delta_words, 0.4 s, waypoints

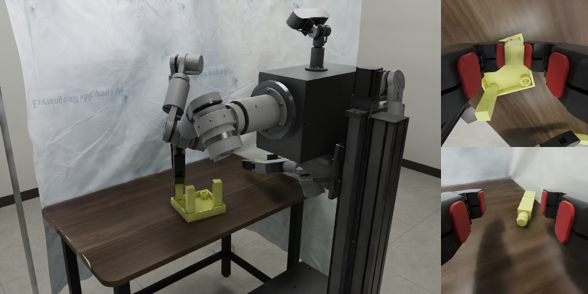R 172 720 1760, -30 31 90, 95 2 31, 106. L -165 665 1458, -1 100 0, -16 0 99, 34. Camera 784, 0 34 94, 100 0 0

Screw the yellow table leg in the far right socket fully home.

R right 0 close 1 L down 1 away 1 cw 59 close 1
